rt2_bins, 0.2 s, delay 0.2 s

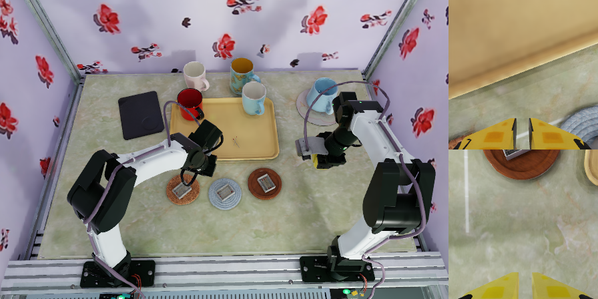R 282 -271 120, -2 26 -96, 100 9 0, 9. L 311 66 50, 31 -14 -94, -36 -93 2, 10. Camera -158 16 955, 51 -1 -86, -2 -100 0

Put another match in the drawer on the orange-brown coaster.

0 128 128 128 128 128 128 230 142 111 127 125 128 156 231
